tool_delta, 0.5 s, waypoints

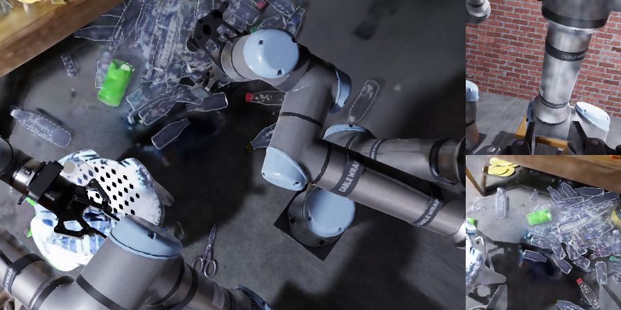R -46 1078 413, -35 90 27, 59 -1 81, 88. L -257 1171 93, 85 2 -53, -51 -18 -84, 40. Camera 1844, 0 98 21, 100 0 0

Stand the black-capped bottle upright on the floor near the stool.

L578612470544515513499
